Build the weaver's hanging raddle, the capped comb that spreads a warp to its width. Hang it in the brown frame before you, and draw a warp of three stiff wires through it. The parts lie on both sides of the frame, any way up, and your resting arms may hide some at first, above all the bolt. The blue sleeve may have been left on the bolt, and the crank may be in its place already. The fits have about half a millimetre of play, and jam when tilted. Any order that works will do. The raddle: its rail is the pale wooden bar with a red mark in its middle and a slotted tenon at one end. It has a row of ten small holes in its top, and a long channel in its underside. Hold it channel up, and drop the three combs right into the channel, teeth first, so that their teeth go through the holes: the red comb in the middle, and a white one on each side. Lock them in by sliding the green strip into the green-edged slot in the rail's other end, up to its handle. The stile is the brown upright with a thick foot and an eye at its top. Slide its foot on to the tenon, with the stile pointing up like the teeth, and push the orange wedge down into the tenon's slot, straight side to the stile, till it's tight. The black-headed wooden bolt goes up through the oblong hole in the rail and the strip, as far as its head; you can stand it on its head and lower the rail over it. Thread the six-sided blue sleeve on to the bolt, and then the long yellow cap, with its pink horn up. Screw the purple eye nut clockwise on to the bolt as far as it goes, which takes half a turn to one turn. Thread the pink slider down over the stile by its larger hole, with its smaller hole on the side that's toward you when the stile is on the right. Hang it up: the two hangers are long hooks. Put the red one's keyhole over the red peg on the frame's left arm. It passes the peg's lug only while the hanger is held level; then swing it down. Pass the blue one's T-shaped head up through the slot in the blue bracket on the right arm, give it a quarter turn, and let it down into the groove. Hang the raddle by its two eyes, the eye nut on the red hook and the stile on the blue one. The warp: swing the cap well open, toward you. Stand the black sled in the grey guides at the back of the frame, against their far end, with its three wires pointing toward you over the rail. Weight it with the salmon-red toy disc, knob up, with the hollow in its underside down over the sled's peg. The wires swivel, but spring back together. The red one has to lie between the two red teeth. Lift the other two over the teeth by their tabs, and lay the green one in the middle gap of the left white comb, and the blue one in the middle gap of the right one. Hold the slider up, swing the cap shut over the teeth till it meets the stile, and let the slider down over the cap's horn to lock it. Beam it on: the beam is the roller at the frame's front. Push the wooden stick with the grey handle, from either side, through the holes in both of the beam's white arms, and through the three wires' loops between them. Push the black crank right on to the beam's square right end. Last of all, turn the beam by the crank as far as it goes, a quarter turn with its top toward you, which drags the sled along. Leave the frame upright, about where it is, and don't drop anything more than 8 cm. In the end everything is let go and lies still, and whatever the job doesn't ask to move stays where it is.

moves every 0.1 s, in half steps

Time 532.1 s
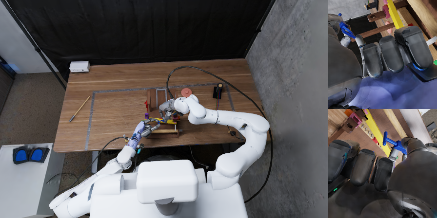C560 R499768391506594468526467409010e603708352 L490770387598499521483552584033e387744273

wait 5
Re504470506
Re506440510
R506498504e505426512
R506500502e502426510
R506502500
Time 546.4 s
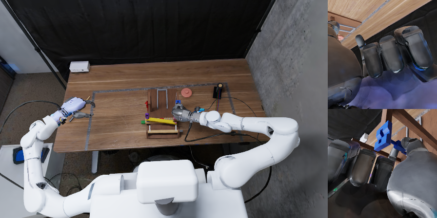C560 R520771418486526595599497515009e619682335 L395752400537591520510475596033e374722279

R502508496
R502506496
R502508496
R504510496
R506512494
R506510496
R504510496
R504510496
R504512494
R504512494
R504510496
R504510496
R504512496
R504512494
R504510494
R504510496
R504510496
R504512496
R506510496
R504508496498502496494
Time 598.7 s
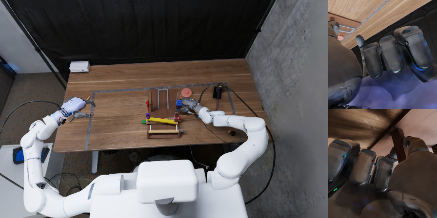C560 R521810436450586499501500400017e605711350 L395752400537591520510475596034e374722279

R484500505
R484500505
R488500501
R500500500
R500500500
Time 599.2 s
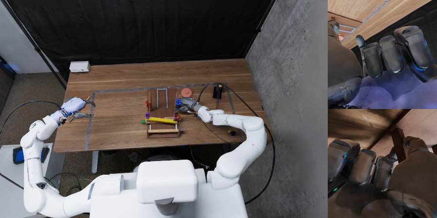C560 R520810437450587499503500400017e603711351 L395752400537591520510475596034e374722279

hold
hold
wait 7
R500500498500500500514
R500500498500500500508
R500500500500500500505
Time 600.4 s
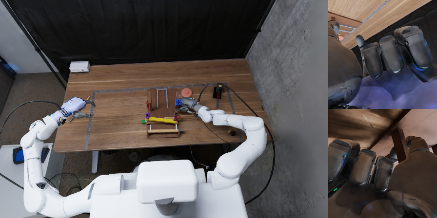C560 R520810437450586499503500400022e604711351 L395752400537591520510475596034e374722279

hold
hold
hold
R502502500500500498512
R506502498500500498512
R504502498500500500505
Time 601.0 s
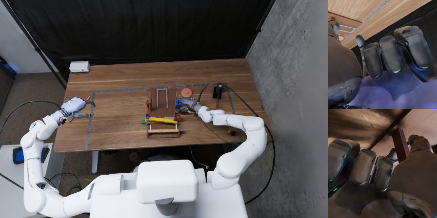C560 R520810437450587499503500400031e604711350 L395752400537591520510475596034e374722279

hold
hold
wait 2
R510484498
R520466499
R530450495500500506500
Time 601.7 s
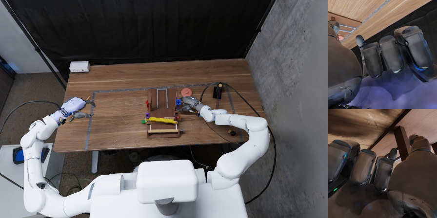C560 R523806436449586499502500400031e607709348 L395752400537591520510475596034e374722279

R533442486499500512500
R533452474499500522500
R526460465500498532500
R518478463500500536500
R518488469498502536500
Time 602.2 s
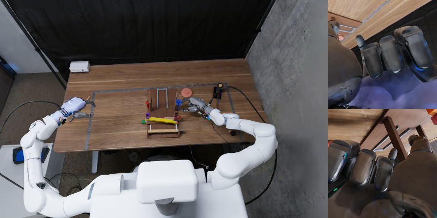C560 R530795429429571498503500400031e612711341 L395752400537591520510475596034e374722279

R506494468498500536496
R500496468498500534500
R496496466498498532500
R497496470499498528500
R499498478499498520500
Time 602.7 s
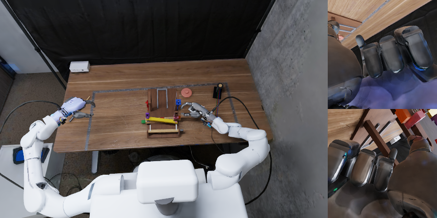C560 R529793420412548496505500400029e608723340 L395752400537591520510475596034e374722279

R501498482499498516500
R501494486499498514500
R499496488500498510500
R501496488500500510500
R499494488500498510500
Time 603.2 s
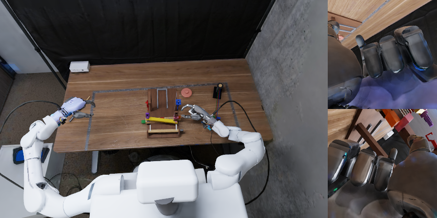C560 R529792416408538494506500400029e605729339 L395752400537591520510475596034e374722279

R499494488500498510500
R498494492500498508500
R498498496e499514488
Re502508490
R500496504
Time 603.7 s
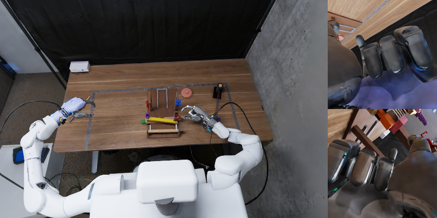C560 R529791415406533493508499400029e604732338 L395752400537591520510475596034e374722279

hold
hold
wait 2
R484504501
R470510499
R472508497
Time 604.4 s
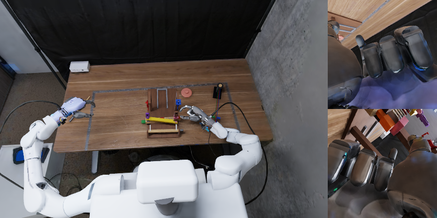C560 R526792415406534493507500400029e603733338 L395752400537591520510475596034e374722279

R476506497
R478506501
R474506499502500500500
R480506497e498510494
R484506497e498510492
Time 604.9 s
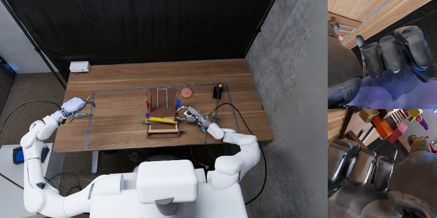C560 R522794415406534493507501400029e602734338 L395752400537591520510475596034e374722279

R484504499
R486502501
R486498499500500502488
R488496499500500502488
R492496500
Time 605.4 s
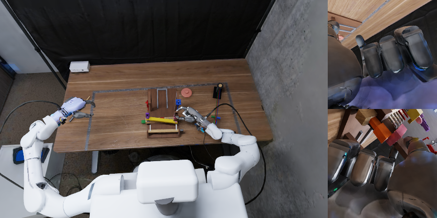C560 R519794415406534494507501400016e601735338 L395752400537591520510475596034e374722279

R494498500
hold
hold
R498498500500500500484
R498498500500500500484
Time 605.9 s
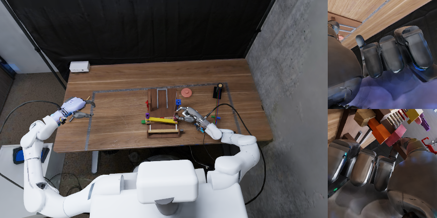C560 R519794414406533494507500400008e601735338 L395752400537591520510475596034e374722279

R498498500500500500494
R500498500500500500494
R500498500500500500494
hold
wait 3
L528508503494500494500
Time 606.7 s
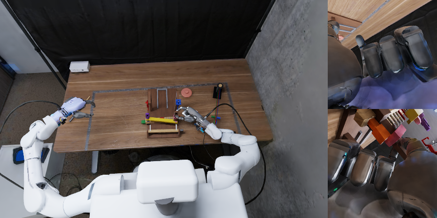C560 R519794415406534494506500400008e602735338 L396752400537591520510475596034e374722279

L558518509488500489500
L574528510485500489500
L548520504488502493500
L548520504490502496500
L560522511490498494500e506518504
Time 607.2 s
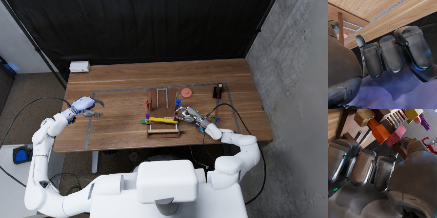C560 R519794415406534494506500400008e602735338 L409757403544589512507484598034e374722280

L576524510490500492500e508524506
L550514504494502494500
L548516506496500494500
L557524513494498492500
L574530510492500492500
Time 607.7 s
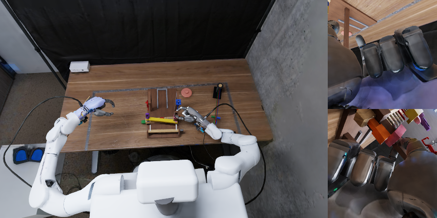C560 R519794415406534494506500400008e602735338 L423762406549587507505489599034e375725282

L548520504494500494500
L546520504496500494505
L556526511496500492505
L572536509496500490500
L546524504496500494500
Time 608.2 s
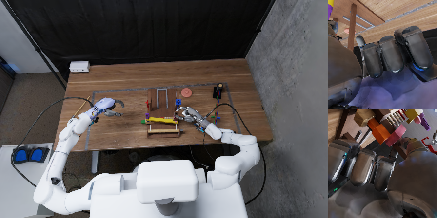C560 R519794415406533494507500400008e602735338 L436768408554584505504492600037e377729285

L546526502496502492500
L554532511496500490500
L564544507495500488500
L542528502496500492500
L540530504498500490500
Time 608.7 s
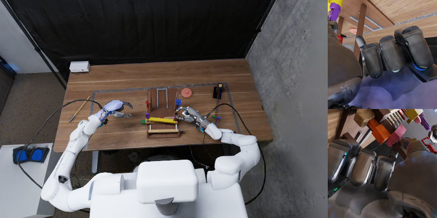C560 R519794415406533494507500400008e602735338 L447775410561579503503494600037e380736288

L548538508499500486500
L556548503495502486500
L538534502496502490500
L528528503496500490500
L524528503496500490500
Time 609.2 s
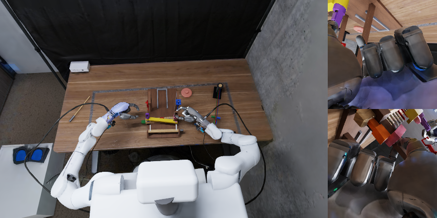C560 R519794415406533494507500400008e602735338 L456782411568573501503496600037e385743291

L524530501496502490500
L520524501498502492500
L516520503498500494500
L514516501
L512512501498500496500
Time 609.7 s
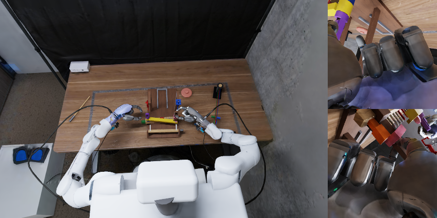C560 R519794415406533494507500400008e602735338 L461788411573569499504497600037e389748293

L510510500498500494500
L510512500498500494500
L512514501
L508508500
L504502500
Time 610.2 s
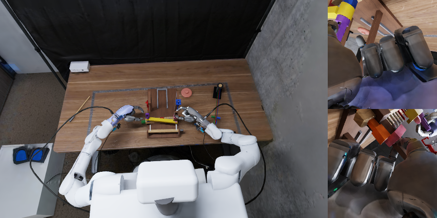C560 R519794415406533494507500400008e602735338 L463790411575567498503498600037e391750294

hold
hold
L514512499500500498500
L526520499
L522518497
L516514499500498498500
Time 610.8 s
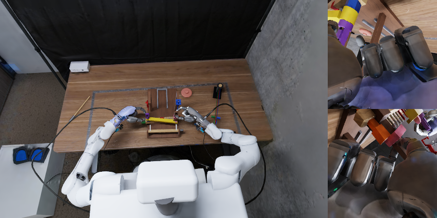C560 R519794415406533494507500400008e602735338 L466793411575566498504498600037e393751294

L514516501
L518518497
L514516497
L512512499500498500500
L510512498
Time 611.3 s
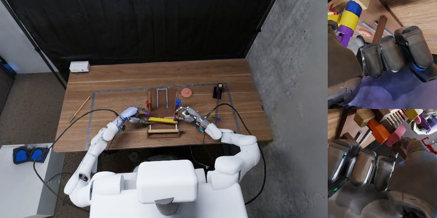C560 R519794415406533494507500400008e602735338 L469796411575566500502497600037e395753294

L512510497
L512506497500498500490
L508500498500498500490
L506498498
hold
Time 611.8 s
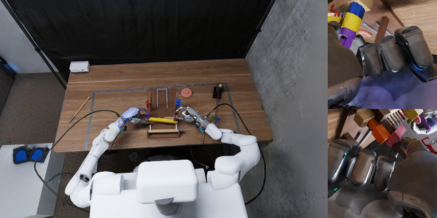C560 R519794415406533494507500400008e602735338 L471797411575566501501497600029e396754294

hold
hold
L500500500500500500471
L500500500500500500471
L500500500500500500481
L500500500500500500481
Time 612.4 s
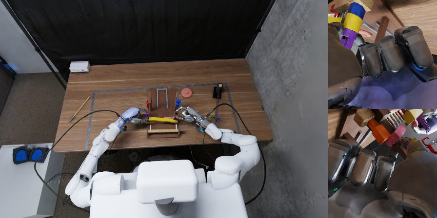C560 R519794415406533494506500400008e602734338 L471797411576566501501497600022e396754294

L500500500500500500481
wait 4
R500488498 L502488498
R502476496 L502476498500502500490
R504468496498502502495 L502464498500502500490
R502468496 L502462498498502500490
R504468492498504504495 L504462496498502502490
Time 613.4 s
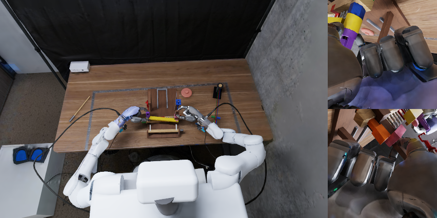C560 R520789413406533495505499400008e607730336 L472791410575566499503499600021e395753293

R506470490 L506464496498504502490
R502482494 L504476498
R498492500 L500490500
L498496502
L498496500
L498496500
L498496500
L500496500
L500496500
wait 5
R500500504500504500495 L500498508502502500490
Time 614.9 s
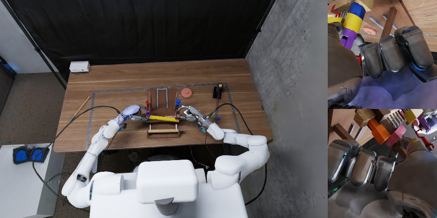C560 R520786412405532496504499400008e610727335 L473788410575566497504500600021e393752293

R502502508500506498495 L499500512502504498490
R504502510 L499502516502506498490
R505502512502504498495 L501504516
R505502514 L501502516
R503502514 L501502516
